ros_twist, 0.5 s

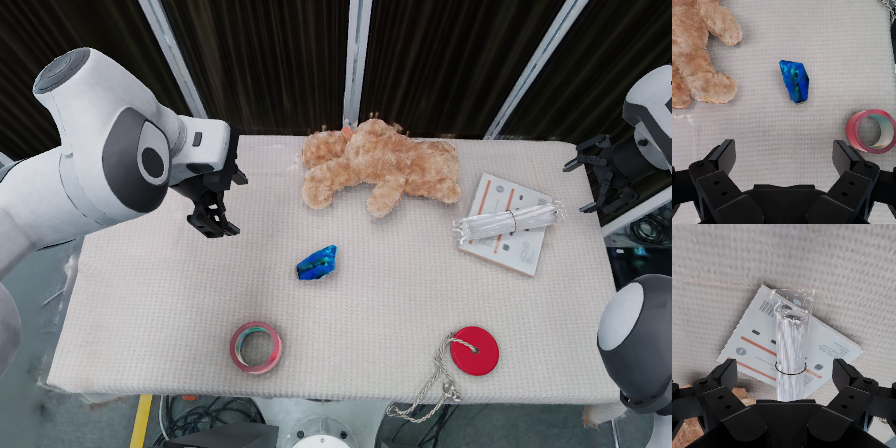R 643 -435 146, -8 35 -93, -95 -31 -3, 85. L 464 203 271, 2 -34 -94, -100 -6 0, 85. Camera 192 6 911, 38 4 -93, 13 -99 1

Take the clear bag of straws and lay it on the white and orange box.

right_twist: {linear: {x: -0.001, y: 0.000, z: 0.000}, angular: {x: 0.00, y: 0.00, z: 0.01}}
right_gripper: {position: 0.085}
left_twist: {linear: {x: 0.000, y: 0.000, z: 0.000}, angular: {x: 0.00, y: 0.00, z: 0.00}}
left_gripper: {position: 0.085}
